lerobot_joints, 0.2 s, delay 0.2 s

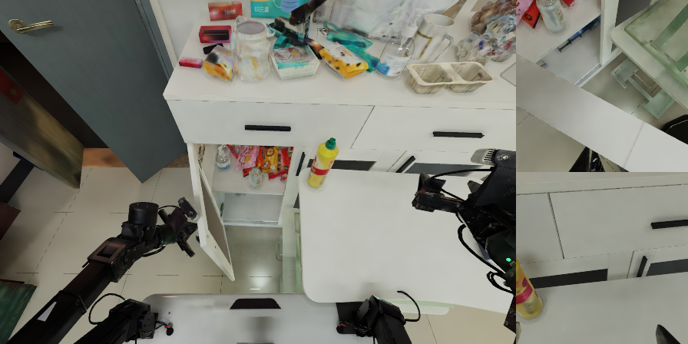R joints -23 45 79 -56 -10 -4, 230 -370 648, 89 -21 -41, -23 -97 0, 87. L joints -12 57 31 -25 24 29, 247 181 359, 46 -51 -73, -75 -66 0, 0. Camera 25 -7 993, 55 0 -83, -1 -100 0
{"right_j1.pos": -23.4, "right_j2.pos": 45.3, "right_j3.pos": 78.7, "right_j4.pos": -55.8, "right_j5.pos": -10.0, "right_j6.pos": -3.8, "right_grip.pos": 100, "left_j1.pos": -11.9, "left_j2.pos": 56.6, "left_j3.pos": 31.2, "left_j4.pos": -25.1, "left_j5.pos": 23.5, "left_j6.pos": 29.1, "left_grip.pos": 0}

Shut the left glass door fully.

{"right_j1.pos": -23.4, "right_j2.pos": 45.3, "right_j3.pos": 78.7, "right_j4.pos": -55.8, "right_j5.pos": -10.0, "right_j6.pos": -3.8, "right_grip.pos": 100, "left_j1.pos": -29.7, "left_j2.pos": 63.9, "left_j3.pos": 30.3, "left_j4.pos": -5.8, "left_j5.pos": 8.4, "left_j6.pos": 8.9, "left_grip.pos": 0}
